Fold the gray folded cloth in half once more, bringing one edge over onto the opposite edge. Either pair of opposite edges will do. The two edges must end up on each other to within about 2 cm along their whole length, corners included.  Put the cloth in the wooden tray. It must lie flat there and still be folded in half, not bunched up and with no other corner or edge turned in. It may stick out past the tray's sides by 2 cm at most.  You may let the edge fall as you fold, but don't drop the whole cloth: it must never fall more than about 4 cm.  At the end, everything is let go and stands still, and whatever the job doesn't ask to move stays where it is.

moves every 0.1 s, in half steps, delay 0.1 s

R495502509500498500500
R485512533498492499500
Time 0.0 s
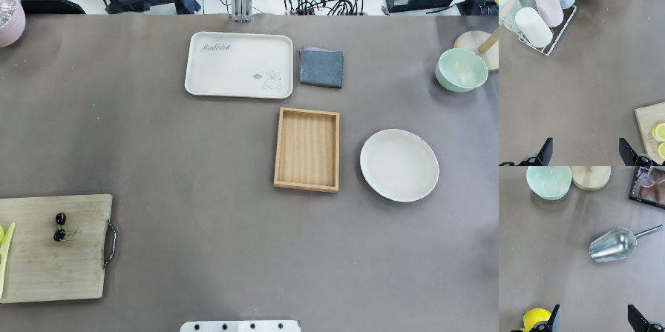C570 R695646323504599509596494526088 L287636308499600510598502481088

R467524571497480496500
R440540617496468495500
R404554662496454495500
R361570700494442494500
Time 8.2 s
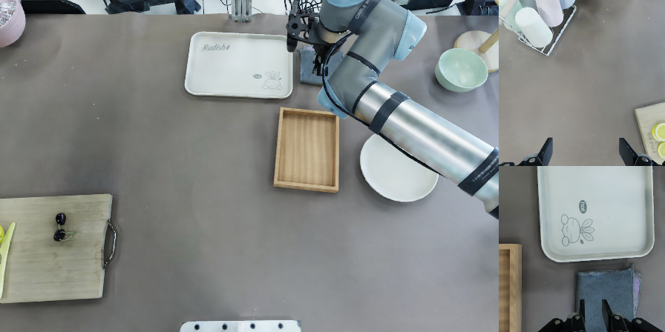C570 R549685390502598520509480598027 L287636308499600510598502481088

R506508497507502499500
R506508497507502499500
R506506497507502499500
R506506497507502499500
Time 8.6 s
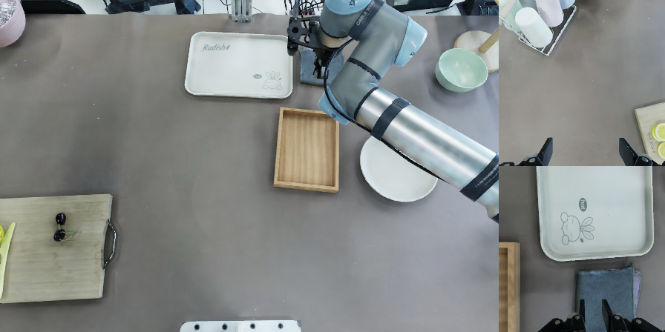C570 R549685390503597523509477597027 L287636308499600510598502481088

R507506495507502499500
R507506495507502499500
R507508495507500499500
R505506496507500499500
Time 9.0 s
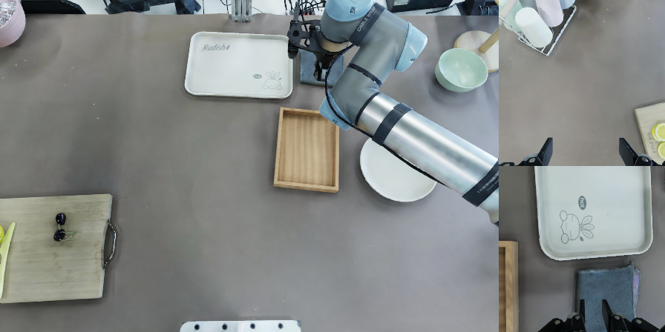C570 R550686389503597525510474596027 L287636308499600510598502481088

R505506496507500499500
R505506496507500499500
R506506497507502499500
R506506497507502499500
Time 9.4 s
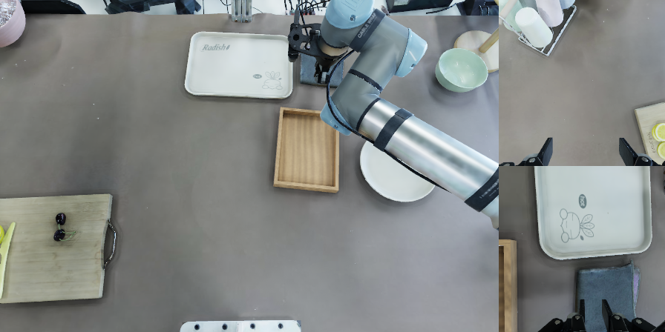C570 R550687389504596528510471595027 L287636308499600510598502481088

R506506497507502499500
R506506497507502499500
R506508497507502499500
R506508497507502499500
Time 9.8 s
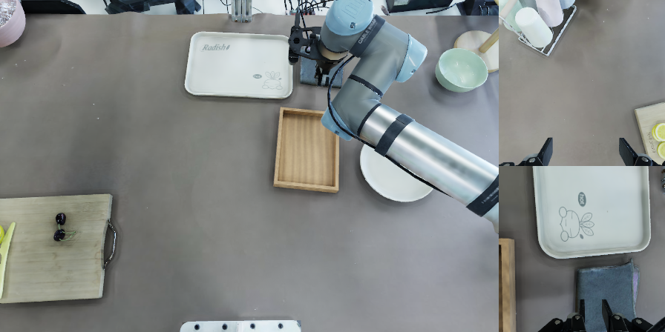C570 R551687389504595531510469594027 L287636308499600510598502481088

R506508497507500499500
R506506497507500499500
R506506497507500499500
R506506497507502499500
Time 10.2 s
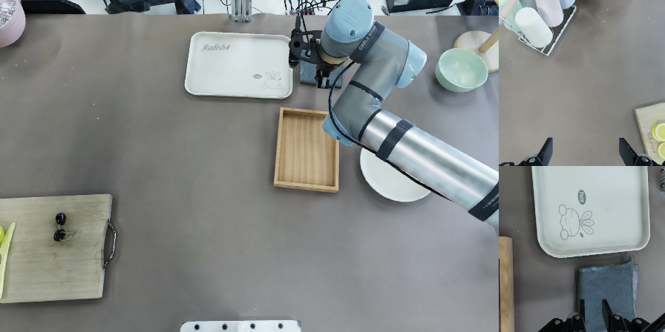C570 R551688389504594534511466593027 L287636308499600510598502481088

R506506497507502499500
R505508496507502499500
R505508496507502499500
R505508496507500499500
